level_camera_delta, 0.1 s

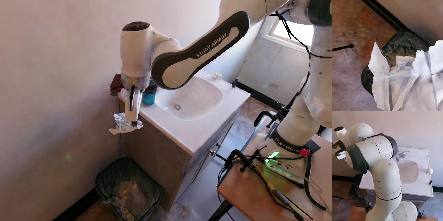R -47 484 471, 3 100 -3, 1 3 100, 24. Camera 575, 10 66 74, 99 -14 0

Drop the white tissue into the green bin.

R463517499503492504494
